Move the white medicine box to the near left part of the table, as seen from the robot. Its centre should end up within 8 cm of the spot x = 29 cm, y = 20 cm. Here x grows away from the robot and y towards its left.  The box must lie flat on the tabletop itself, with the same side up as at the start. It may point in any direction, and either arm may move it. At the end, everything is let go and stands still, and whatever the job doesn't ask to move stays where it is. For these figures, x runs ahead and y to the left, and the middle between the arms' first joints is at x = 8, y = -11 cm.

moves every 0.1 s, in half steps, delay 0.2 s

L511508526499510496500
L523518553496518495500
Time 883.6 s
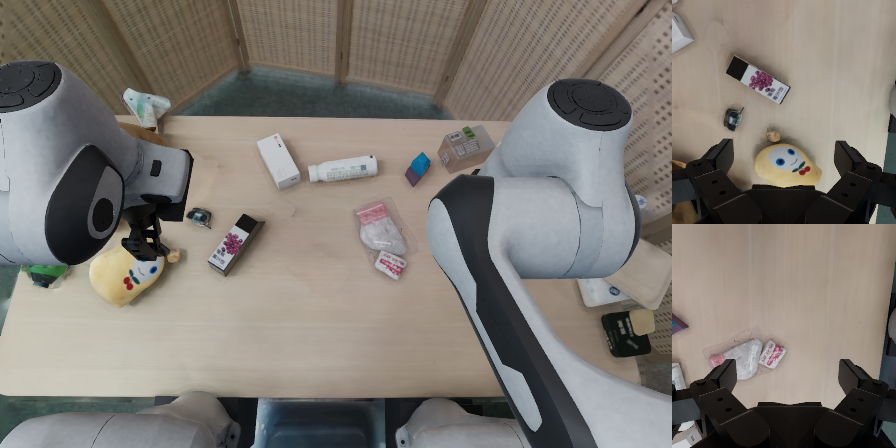C569 R555655301502600499502499400085e554569184 L432654304501600500497500400085e429569186

L525520559495520493500
L532528574493524492500
L536534585490528489500
L539536594490532489500
L528530575490524491500
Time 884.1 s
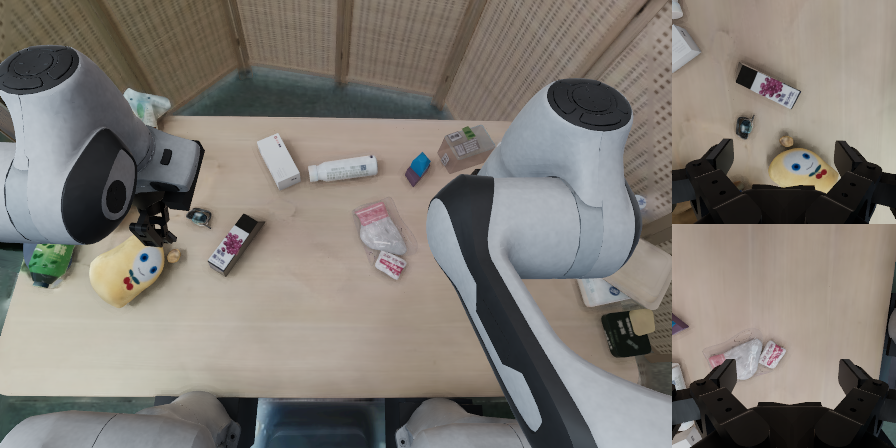C569 R555655301502600499502499400085e554569184 L435655311502600500488500401085e428566194

L529532577490524491500
L533532582492526488500
L536532591492530488500
L528528573492522490500
L529532577492524490500
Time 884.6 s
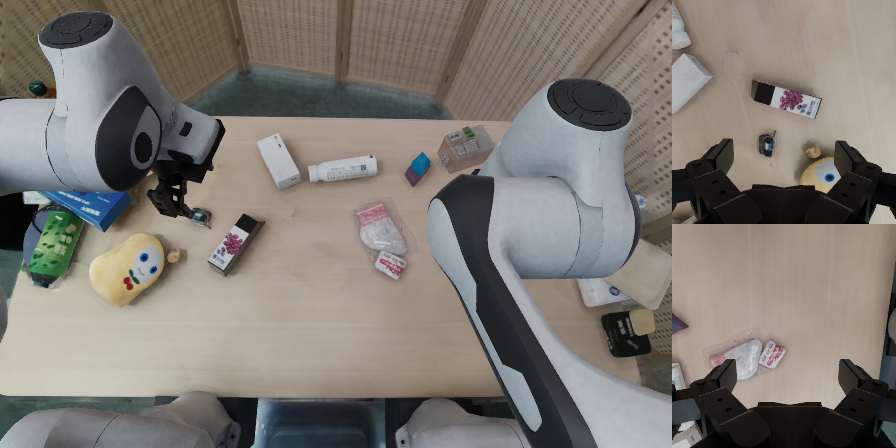C569 R555655301502600499502499400085e554569184 L440660324506600495472497404085e428561212

L533536582492526490500
L536538591494530487500
L528532573495524491500
L529538577493524492500
L530542579492526490500
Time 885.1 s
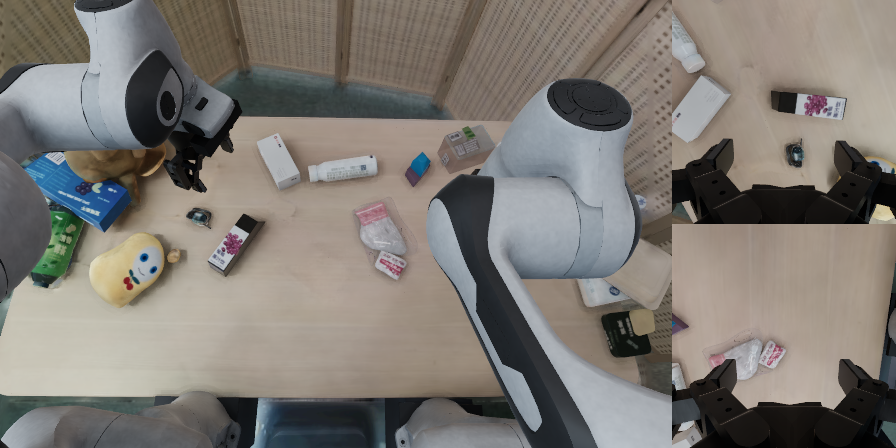C569 R555655301502600499502499400085e554569184 L445664336510599491457496410085e429561229

L535546587492530488500
L526538567493524492500
L528544569491524493500
L531546570490528491500
L535550577488530489500
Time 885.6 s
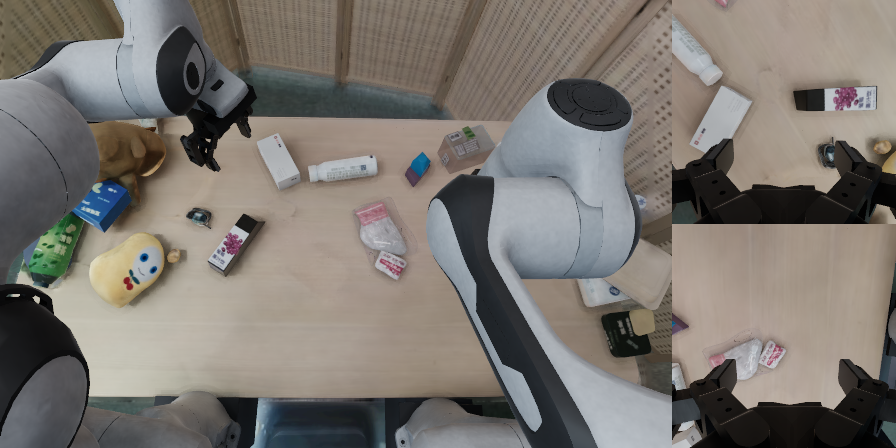C569 R555655301502600499502499400085e554569184 L450670349512598488444497417085e432564245

L527542558488524491500
L529550560488524491500
L530556562488528489500
L534564568487532488500
L527552554490524491500
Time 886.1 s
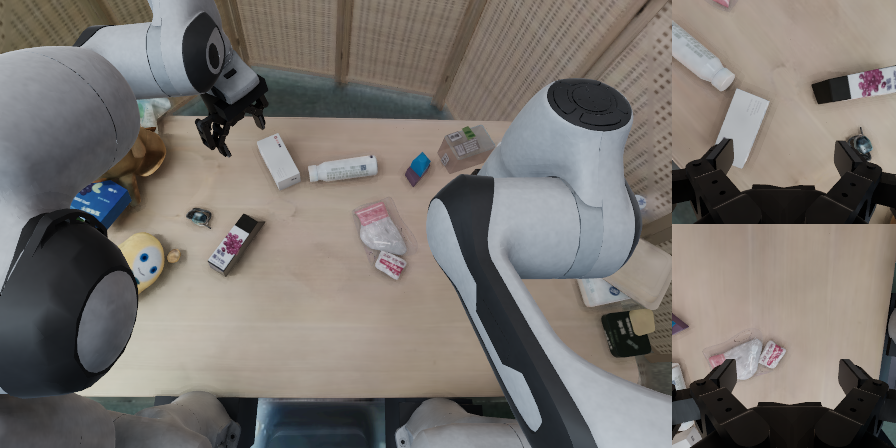C569 R555655301502600499502499400085e554569184 L454678360514598483432497427085e435570260

L525560553490524489500
L524566551490526489500
L523568553489528487500
L520558546490522489500
L518556540490518491500
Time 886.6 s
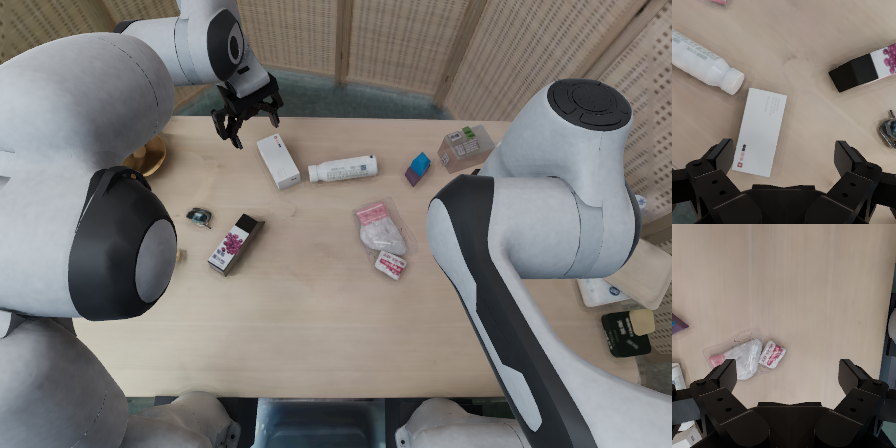C569 R555655301502600499502499400085e554569184 L458687369514596478421497439085e437579273

L516550533490516491500
L514544527493514492500
L512538523493512492500
L508532518494510494500
L507528514494510494500
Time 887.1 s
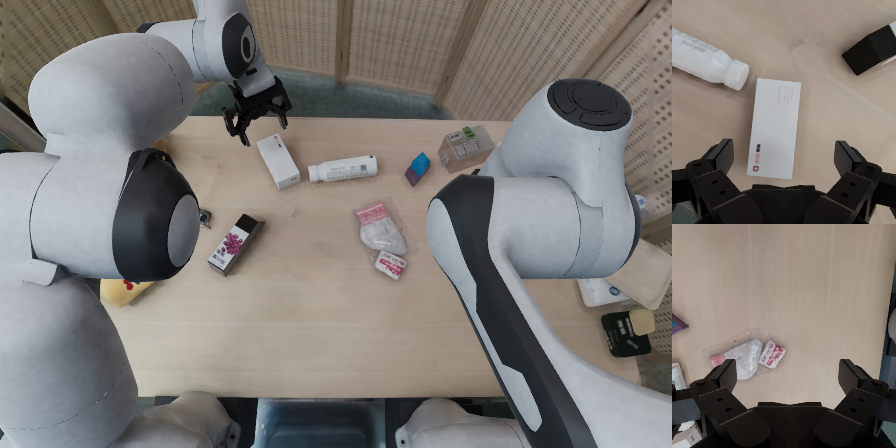C569 R555655301502600499502499400085e554569184 L460697375514595474415498447085e438587282

L506524513494508494500
L506524513494508494500
L506524511494508494500
L506524511494508494500
L505518507494506496500
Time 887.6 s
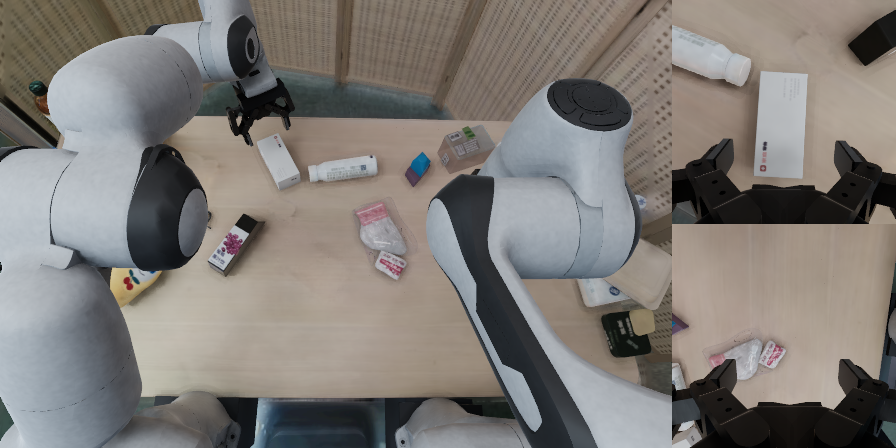C569 R555655301502600499502499400085e554569184 L461701377515595473413499451085e439591285

L504514505494504496500
L503510501494504496500
L502506499494504496500
L502506499495504498500
L502506499495502498500
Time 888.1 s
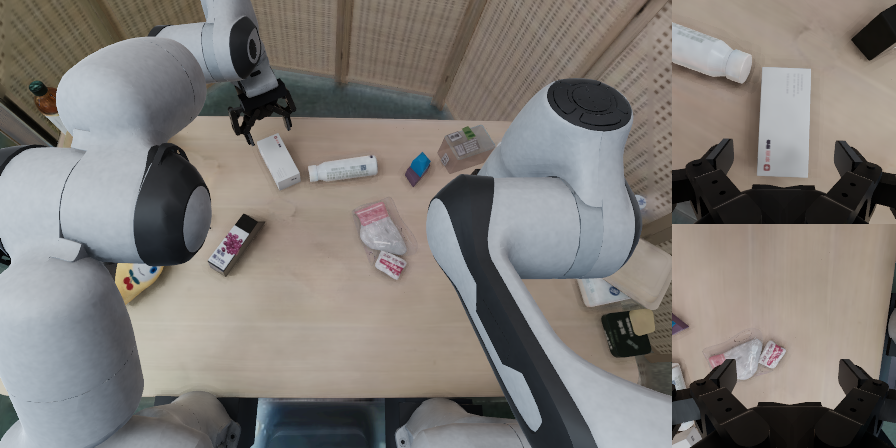C569 R555655301502600499502499400085e554569184 L462702378515595472412500452085e439594287

L502508499
L500506500
L500504500
hold
hold
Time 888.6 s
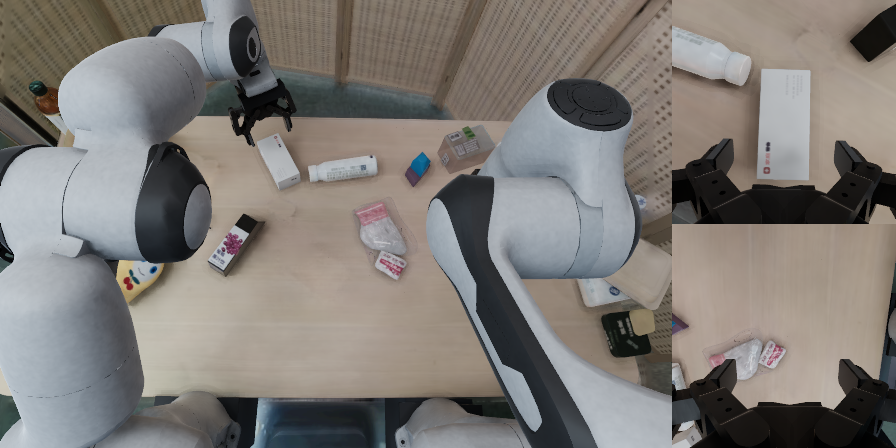C569 R555655301502600499502499400085e554569184 L462703378516594470412500453085e438595288

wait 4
L502520493500502500500
L504540488
L507564483500504500500
L508576480
L509574482504504501500
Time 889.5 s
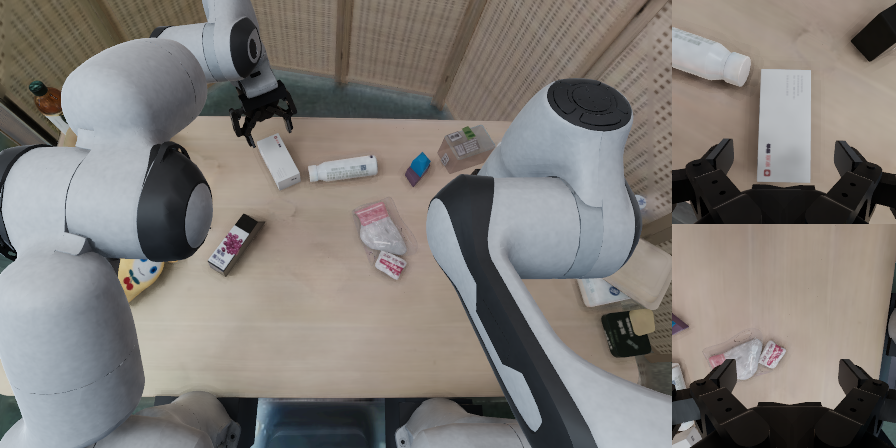C569 R555655301502600499502499400085e554569184 L462705378516594468411499454085e438596289

L507564485
L506552487
L505540490
L504532492
L502524495
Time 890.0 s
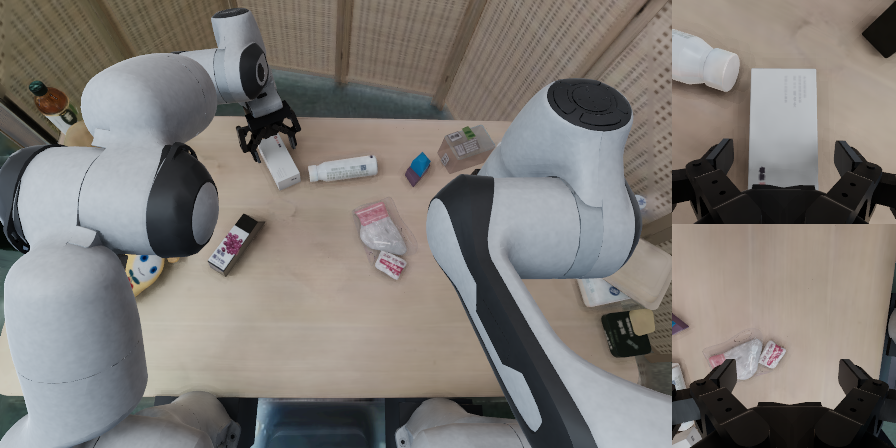C569 R555655301502600499502499400085e554569184 L464717374516593467411499455085e439599291

L502524495
L503524497
L502526495
L503524497
L503522497
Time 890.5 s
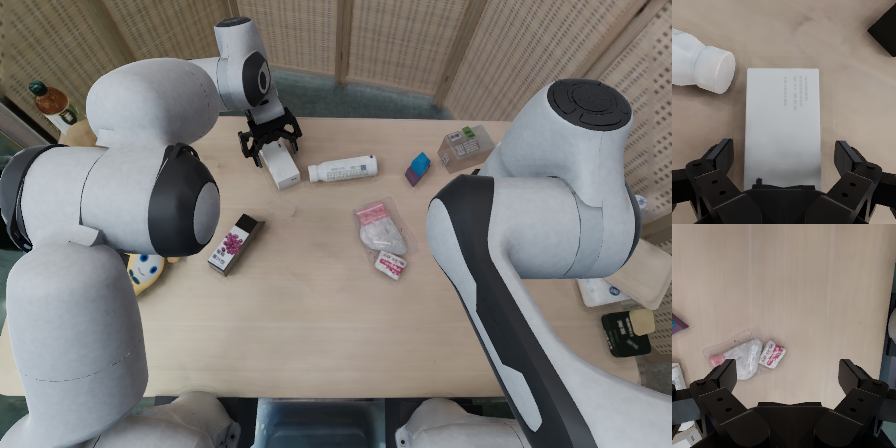C569 R555655301502600499502499400085e554569184 L464720373516593467410499455085e439600291

L503518497
L502514499
L502512499
L500510500
L500510500
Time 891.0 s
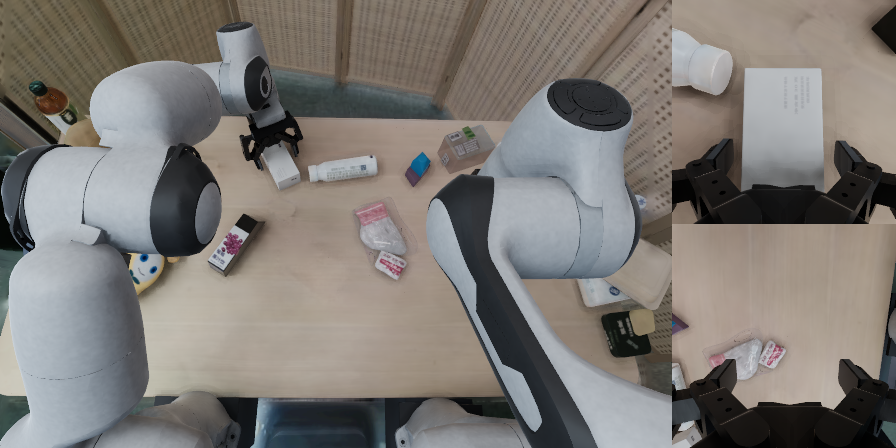C569 R555655301502600499502499400085e554569184 L465722372516593467410499456085e439600292

L500510500504500501460
L499508498504500501460
L499504498503500501460
L499500498503500501460
L499496498500500500460
L497494499500500500460
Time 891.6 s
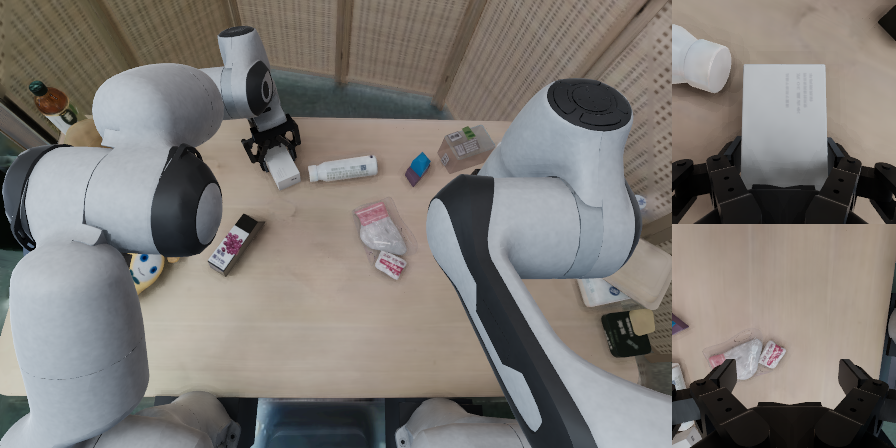C569 R555655301502600499502499400085e554569184 L465724373515594469410500456060e439600292

L497494499500500500460
L497494499500500500460
L497494499
L499494498
L499496498
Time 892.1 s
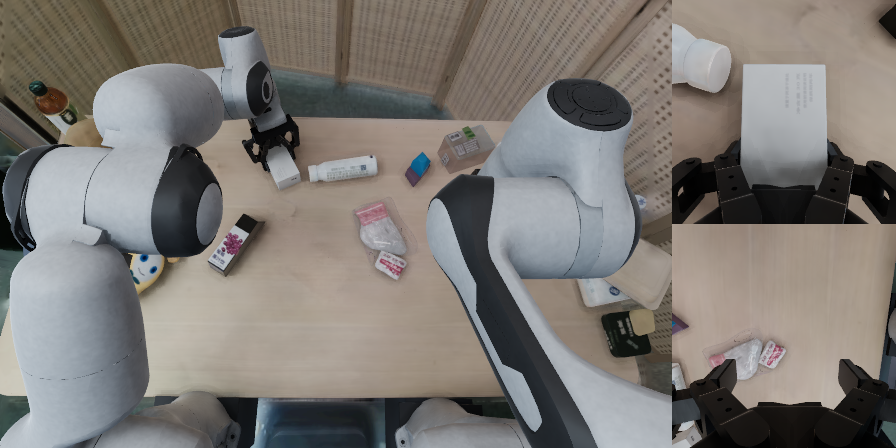C569 R555655301502600499502499400085e554569184 L465724373515594469410500456056e440600292

hold
hold
hold
hold
hold
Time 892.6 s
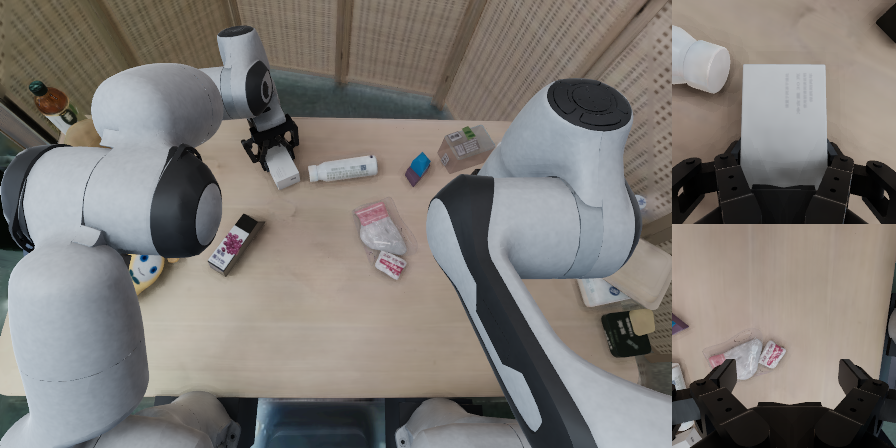C569 R555655301502600499502499400085e554569184 L465723372515594470410500456056e439599290

L497472491
L492444482
L480406460
L471376442
L460366416
L454366399
L445380379
L441396368496498499490
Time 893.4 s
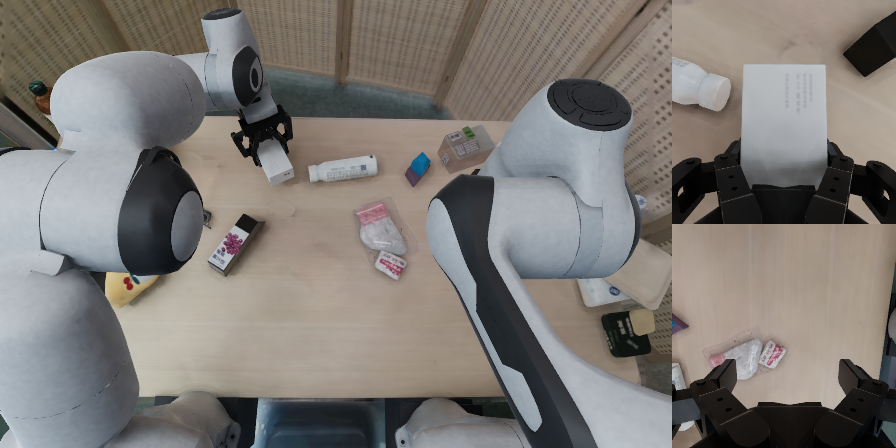C569 R555655301502600499502499400085e554569184 L461707367515594471410501456056e438588282

L443422372
L447442379
L453456389
L467472418
L469478424
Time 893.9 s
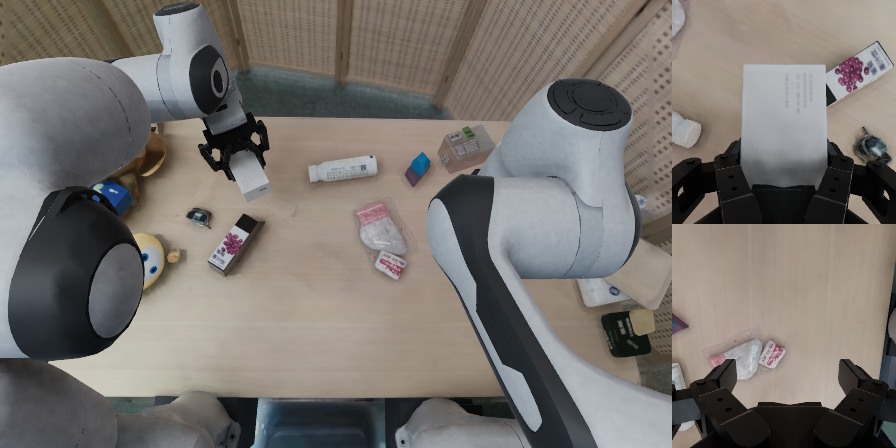C569 R555655301502600499502499400085e554569184 L452690347516594470411500455056e434571263

L465482423
L458484417
L465486436
L462488435
L460490433
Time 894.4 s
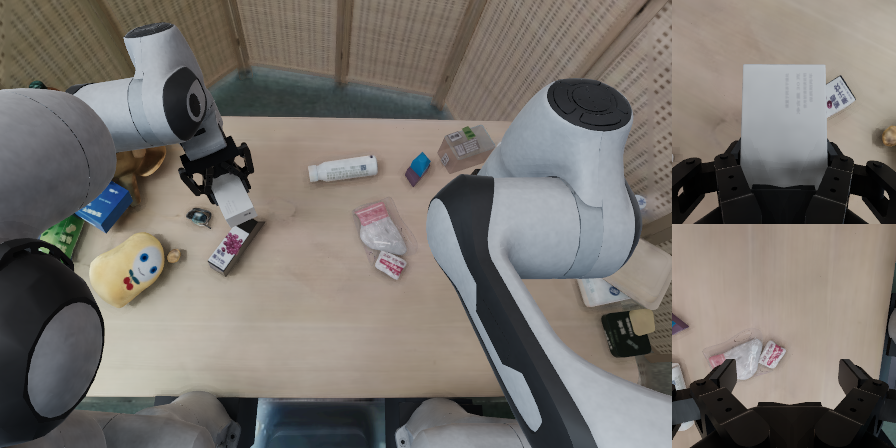C569 R555655301502600499502499400085e554569184 L446687332517593468411500455056e431565250

L454492423
L461494442504500505490
L457494437504500505490
L454494434505500507490
L448494425505502507490
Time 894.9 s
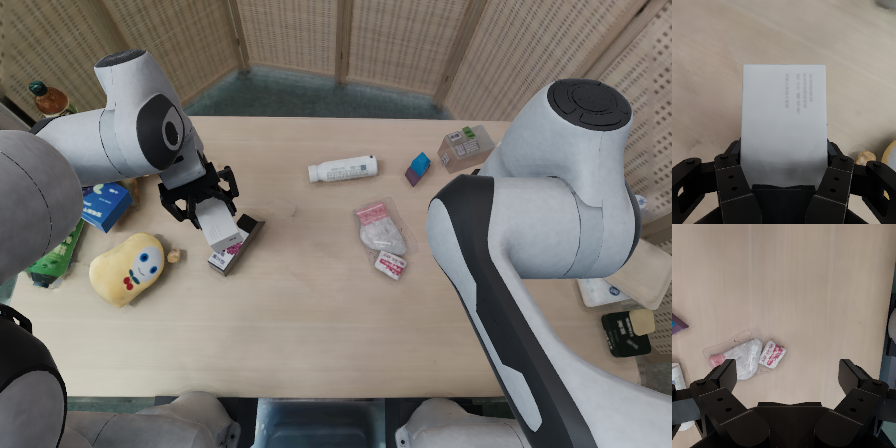C569 R555655301502600499502499400085e554569184 L440686319518593468411501454056e430562238

L454494442506502506490
L453492438506502506490
L450492435506502506490
L445494426505502507490
L452494442505502507490
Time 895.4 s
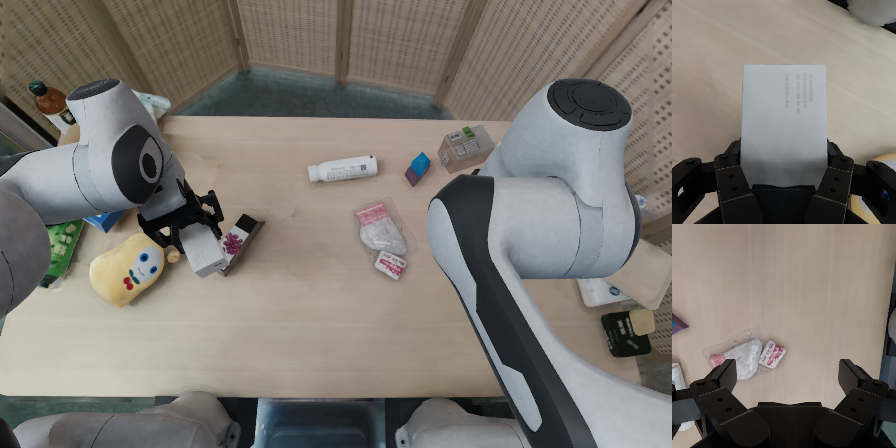C569 R555655301502600499502499400085e554569184 L434686306519593468412502453056e428561226

L452492441505502507490
L450492435505502507490
L444492424505502507490
L452490441505502507490
L452492436502502506490
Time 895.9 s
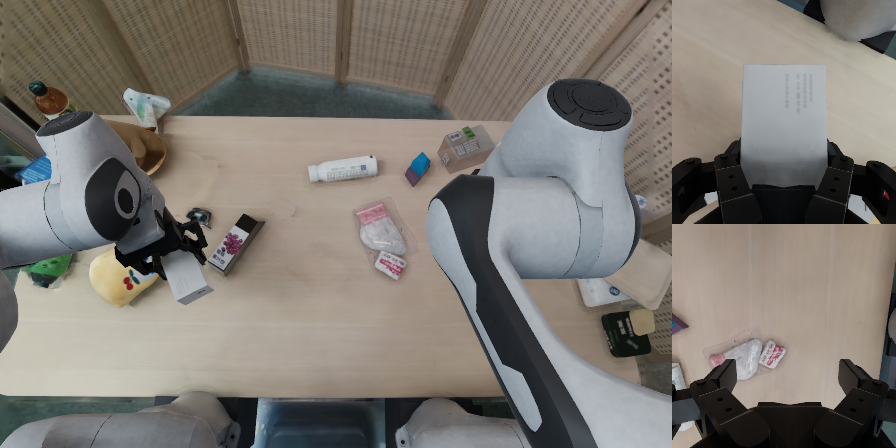C569 R555655301502600499502499400085e554569184 L428687293519593468412502453056e428561214

L451494432502502506490
L447498427500502506490
L452496436500500506490
L460508452500500506490
L467514467500502506490
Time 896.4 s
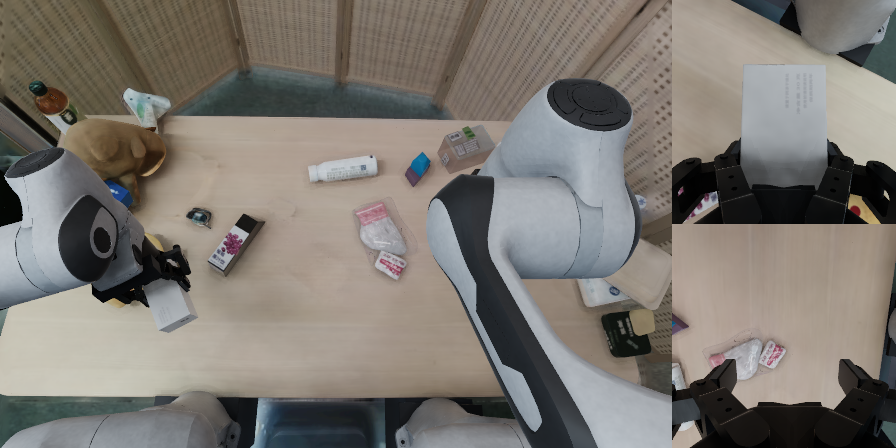C569 R555655301502600499502499400085e554569184 L422688281519593470412503453056e428563202

L469520479501502508490
L471524489501502508490
L471522495501502508490
L470518498501502508490
L468516500501502508490
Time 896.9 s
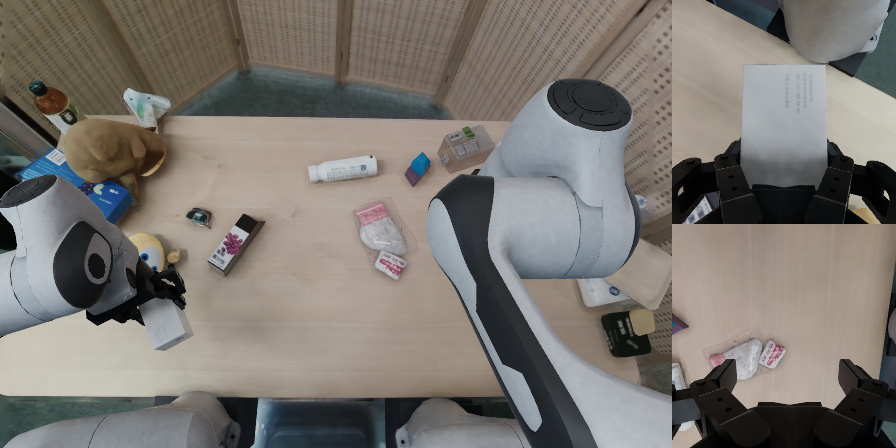C569 R555655301502600499502499400085e554569184 L420692274519593470412503453056e429564197

L466516501501502508490
L466518501498500507490
L469516502498500507490
L470510504498502507490
L470506506498502507490
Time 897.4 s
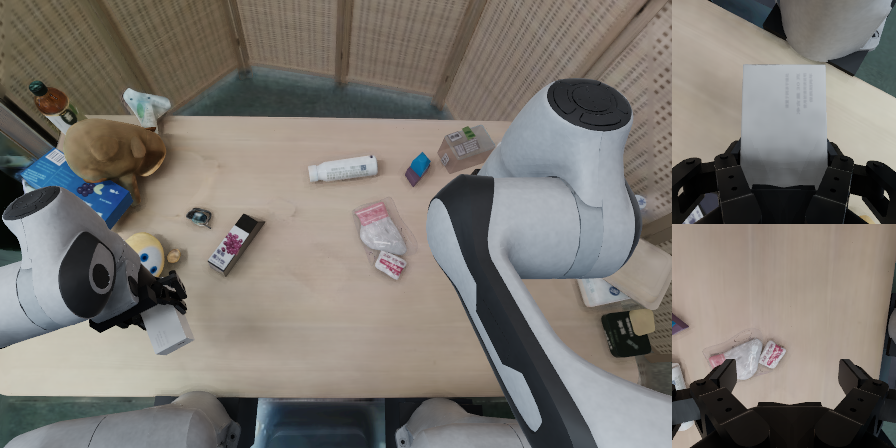C569 R555655301502600499502499400085e554569184 L420696272519594471412503453056e429564197

L471502508498502507490
L469500509499502509490
L469500509499502509490
L475500509498500507490
L484498508
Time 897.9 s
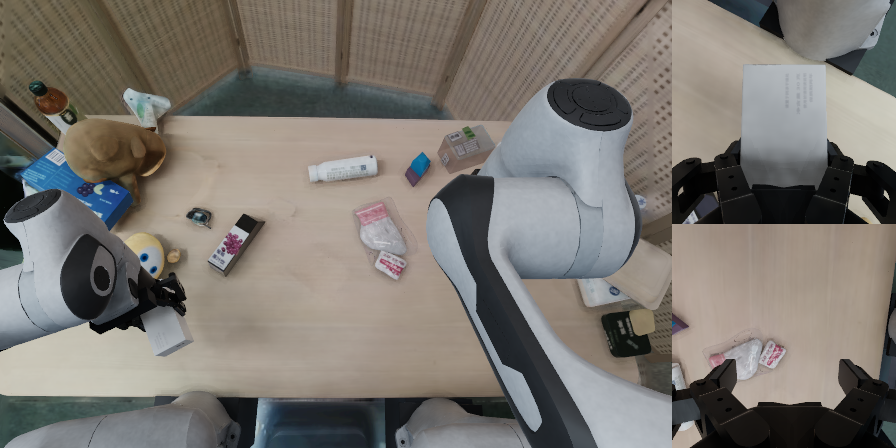C569 R555655301502600499502499400085e554569184 L418697272518594471412502453056e429564199

L490498508
L496498506
L499498504
hold
hold
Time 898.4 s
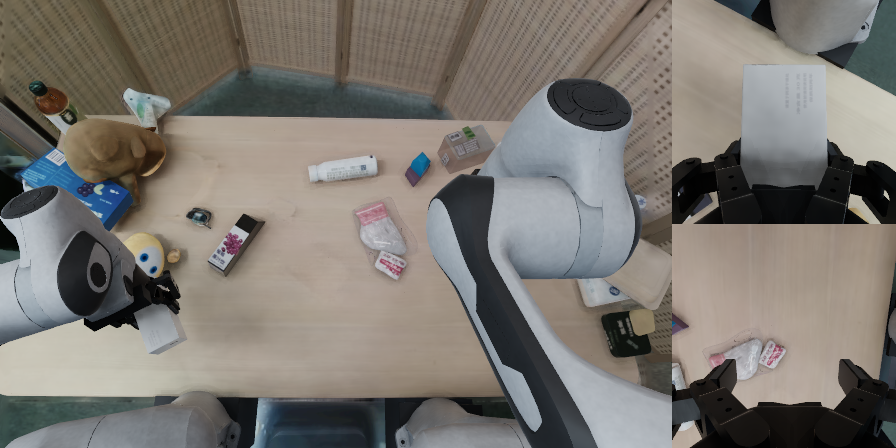C569 R555655301502600499502499400085e554569184 L416697273516594470412500453056e429563201

hold
hold
hold
hold
hold
hold
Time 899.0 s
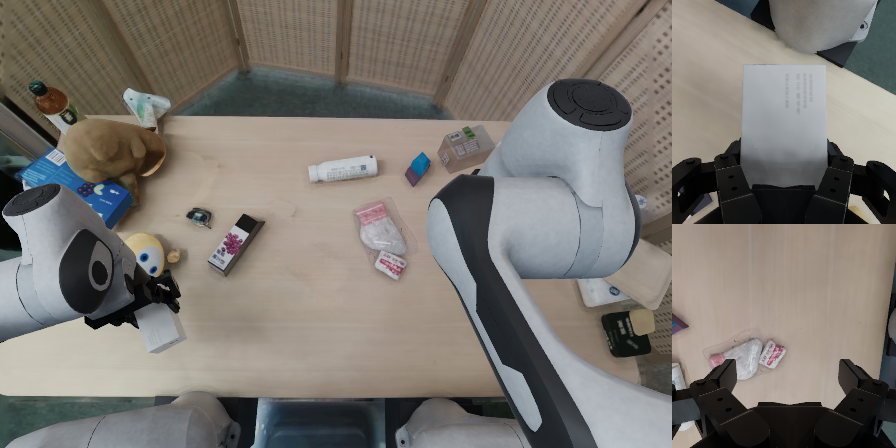C569 R555655301502600499502499400085e554569184 L416697273516594470411500454056e429563201

hold
L503528497
L503558497
L503566497
L502584495
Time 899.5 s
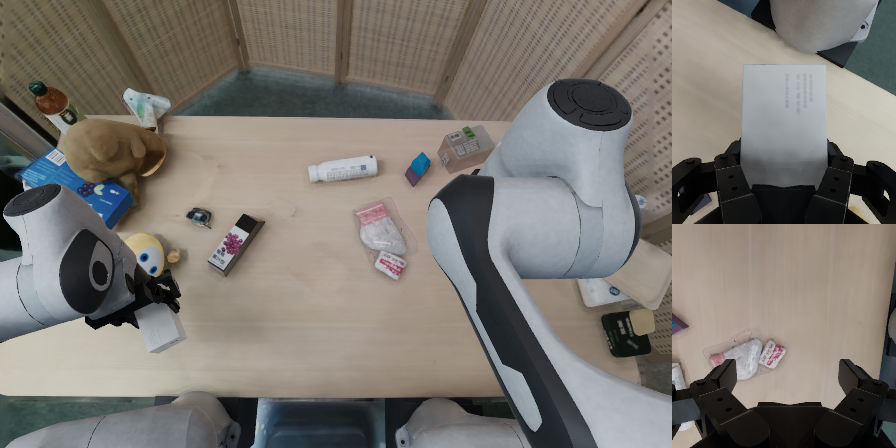C569 R555655301502600499502499400085e554569184 L416698274515594470412499453056e429563203

L503586497
L504584499
L506574500
L506564500500504494490
L504554501500504494490
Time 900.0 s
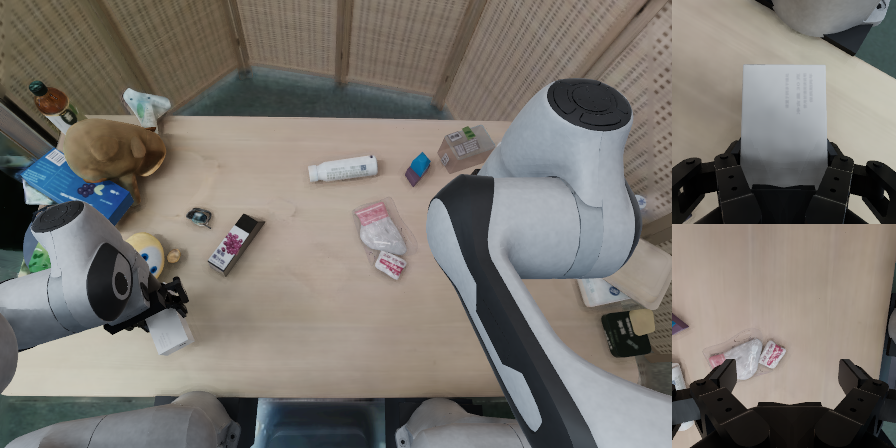C569 R555655301502600499502499400085e554569184 L415710273514594470412498452056e427561217

L501544504501504496490
L499538504
L500532506
L500530506
L498528507
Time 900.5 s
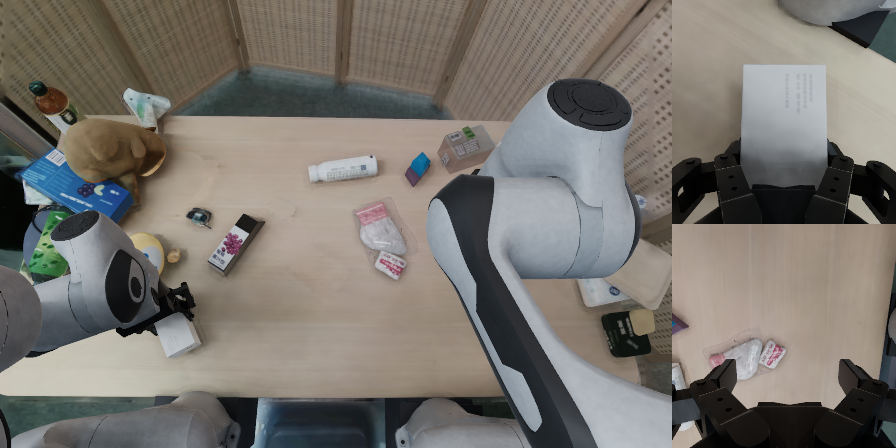C569 R555655301502600499502499400085e554569184 L416718272514594469412498452056e425561230

L498528507
L498522505
L498516505
L498512505
L498508505
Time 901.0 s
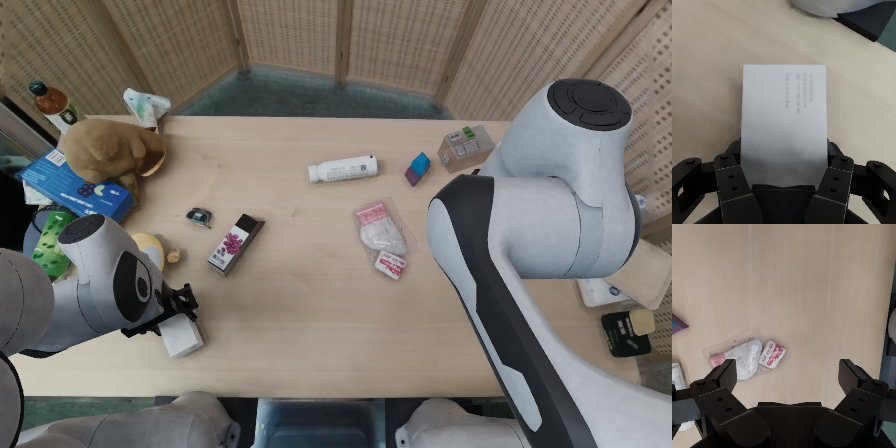C569 R555655301502600499502499400085e554569184 L416722272515594469412498452056e424562235

L498508507
L498508505
L498506505
L499506503
hold
